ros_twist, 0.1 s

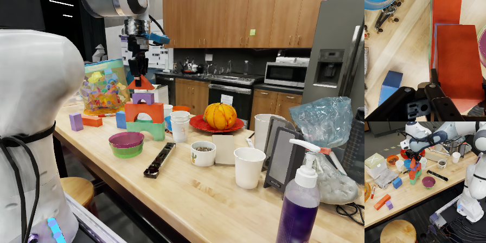R 454 173 228, -1 2 -100, -90 -43 0, 37. Camera -92 -425 345, 76 56 -32, 59 -81 -1

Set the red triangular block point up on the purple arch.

twist: {linear: {x: 0.000, y: 0.000, z: 0.000}, angular: {x: 0.00, y: 0.00, z: 0.00}}
gripper: {position: 0.000}
